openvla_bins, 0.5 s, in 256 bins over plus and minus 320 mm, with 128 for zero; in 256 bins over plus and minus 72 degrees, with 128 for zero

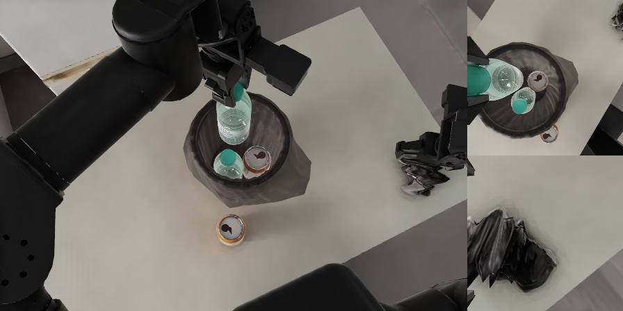R 443 14 1017, 0 27 96, 97 24 -6, 106. L 0 -108 708, 12 34 93, -55 81 -22, 33. Camera 1050, 0 -27 -96

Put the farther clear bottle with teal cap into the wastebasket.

128 128 128 128 128 128 254 128 131 139 128 128 128 54
